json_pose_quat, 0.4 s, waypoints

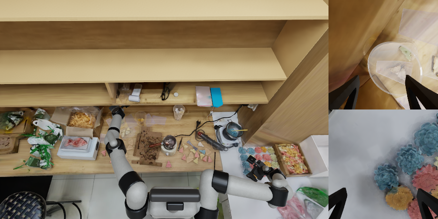R 237 -549 83, 23 24 -94, 71 -71 -1, 89. L 634 375 173, 45 15 -88, -67 -59 -44, 58. Camera -114 45 1346, 55 -1 -83, 0 -100 1
{"right": {"position": [0.237, -0.549, 0.083], "rotation": [0.071, -0.911, -0.376, -0.153], "gripper": 0.089}, "left": {"position": [0.634, 0.375, 0.173], "rotation": [0.170, -0.874, 0.420, -0.175], "gripper": 0.058}}

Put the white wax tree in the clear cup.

{"right": {"position": [0.237, -0.549, 0.082], "rotation": [0.070, -0.910, -0.378, -0.156]}, "left": {"position": [0.634, 0.375, 0.174], "rotation": [0.171, -0.870, 0.429, -0.173], "gripper": 0.059}}
